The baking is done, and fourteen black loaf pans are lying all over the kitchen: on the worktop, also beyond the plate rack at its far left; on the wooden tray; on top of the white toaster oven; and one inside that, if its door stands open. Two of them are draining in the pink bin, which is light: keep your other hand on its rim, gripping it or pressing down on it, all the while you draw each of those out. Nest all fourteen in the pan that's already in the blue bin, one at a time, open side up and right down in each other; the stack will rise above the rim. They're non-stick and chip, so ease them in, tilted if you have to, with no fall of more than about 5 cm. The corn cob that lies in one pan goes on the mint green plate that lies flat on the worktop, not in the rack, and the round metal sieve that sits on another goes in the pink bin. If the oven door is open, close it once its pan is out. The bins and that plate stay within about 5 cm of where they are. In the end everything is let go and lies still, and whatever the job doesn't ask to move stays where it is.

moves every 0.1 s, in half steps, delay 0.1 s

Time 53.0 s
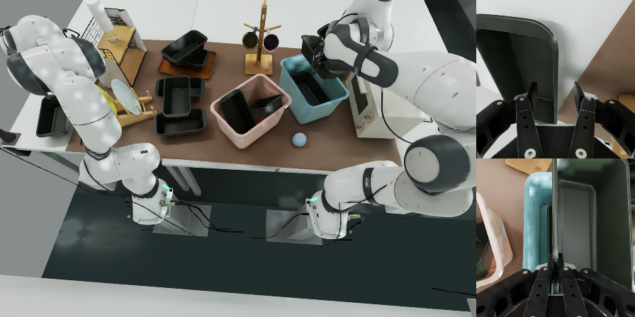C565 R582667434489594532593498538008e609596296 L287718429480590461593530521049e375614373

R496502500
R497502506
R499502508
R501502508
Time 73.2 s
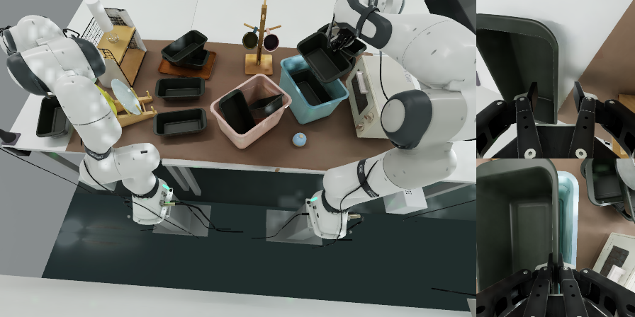C565 R600666451497599516593497538008e604595320 L287718429480590461593530521049e375614373

R495500507
R497500506
R497500506
R497500506
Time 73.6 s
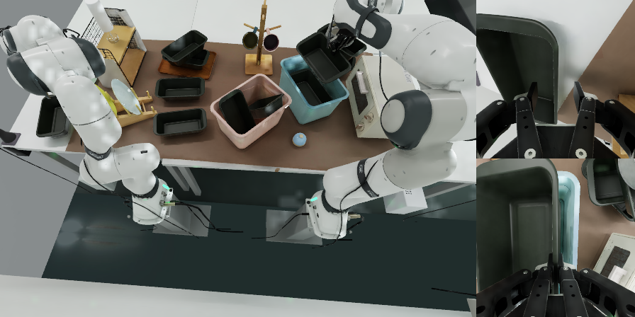C565 R600666451496599516593497538008e604595320 L287718429480590461593530521049e375614373

R499500506
R499500508
R499500508
R501500508
R501500506
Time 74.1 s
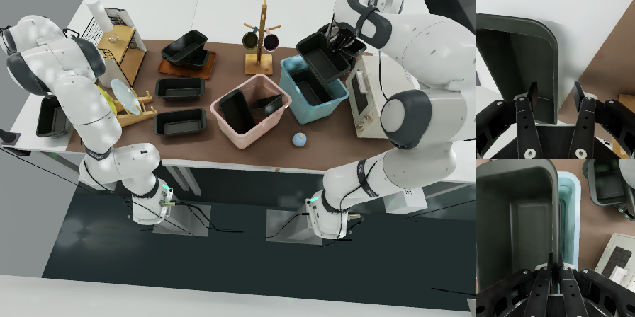C565 R600666451495599516593498537008e604595320 L287718429480590461593530521049e375614373

R500498504
hold
hold
hold
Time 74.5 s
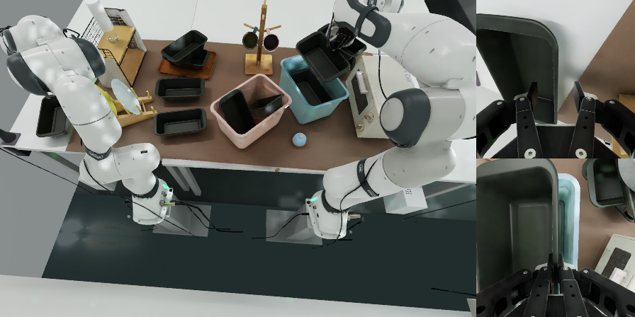C565 R600666452496599516593498537008e603595321 L287718429480590461593530521049e375614373

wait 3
R500528496
R499556494500500498492
R499584492502500496492
R499600492
R499606490
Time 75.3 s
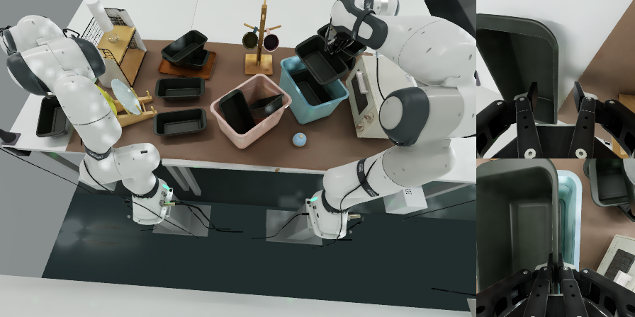C565 R600672452496599516593498537008e603595322 L287718429480590461593530521049e375614373

R501602490
R501598490
R501594492
R501584492
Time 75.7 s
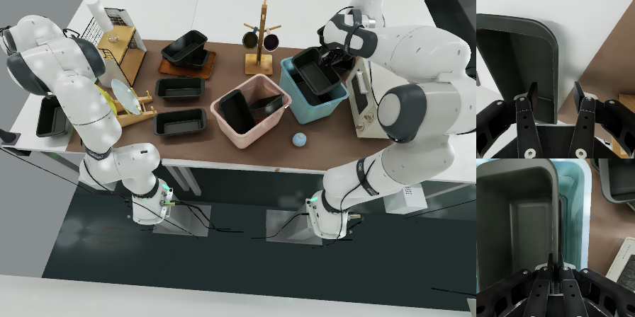C565 R599687452496599516593498537008e603596325 L287718429480590461593530521049e375614373

R501576492
R501558492
R501544492
R499530492
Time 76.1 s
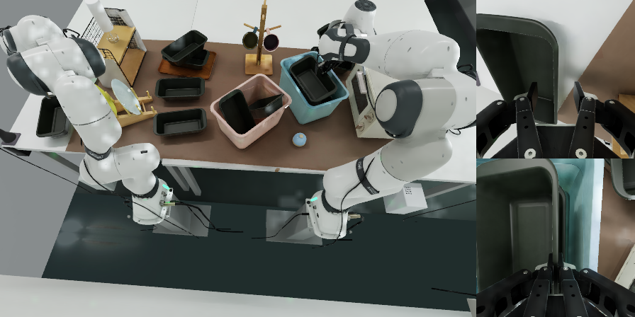C565 R600699452496599515593498537008e603596328 L287718429480590461593530521049e375614373

R499522494
R499518494
R499518494
R499518492
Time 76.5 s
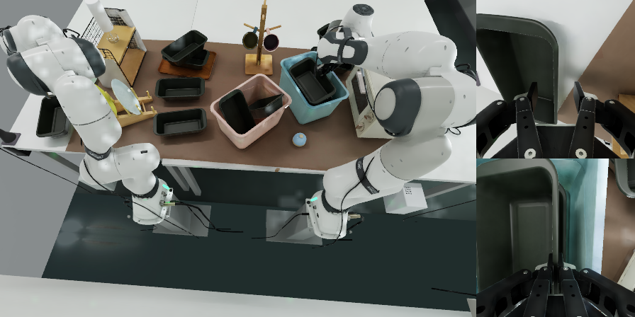C565 R600700452496599516593498537008e603596329 L287718429480590461593530521049e375614373

R499520492
R499518492504500498530
R499514492504500498530
R499512492504500498530
